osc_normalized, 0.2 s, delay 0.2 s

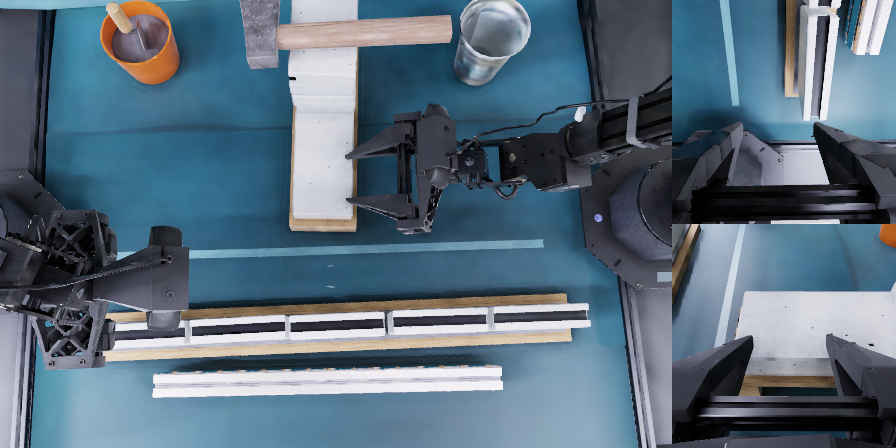R 57 -43 89, 4 94 -34, 100 -4 -1, 54. L -93 242 195, -1 3 -100, -100 -1 1, 53. Camera -156 -11 847, 20 -1 -98, -4 -100 0

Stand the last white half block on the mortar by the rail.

[0.000, 0.000, 0.000, 0.000, 0.000, 0.000, -0.61, 0.001, 0.004, 0.003, 0.000, 0.000, 0.000, -0.60]
